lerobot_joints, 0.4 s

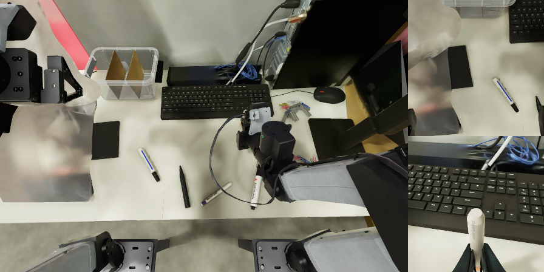R joints 18 95 18 55 5 2, 366 -124 80, 90 21 -37, 23 -97 0, 8. L joints 13 76 99 -84 6 10, 271 275 325, 48 0 -88, 2 -100 1, 98. Camera 53 5 572, 47 0 -88, 0 -100 0
{"right_j1.pos": 18.4, "right_j2.pos": 95.0, "right_j3.pos": 18.2, "right_j4.pos": 54.6, "right_j5.pos": 4.9, "right_j6.pos": 1.7, "right_grip.pos": 8, "left_j1.pos": 13.0, "left_j2.pos": 76.2, "left_j3.pos": 99.0, "left_j4.pos": -84.5, "left_j5.pos": 5.9, "left_j6.pos": 10.2, "left_grip.pos": 100}

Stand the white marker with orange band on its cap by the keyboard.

{"right_j1.pos": 18.5, "right_j2.pos": 107.4, "right_j3.pos": 19.4, "right_j4.pos": 67.3, "right_j5.pos": 6.4, "right_j6.pos": 2.2, "right_grip.pos": 1, "left_j1.pos": 13.0, "left_j2.pos": 76.2, "left_j3.pos": 99.0, "left_j4.pos": -84.5, "left_j5.pos": 5.9, "left_j6.pos": 10.2, "left_grip.pos": 100}
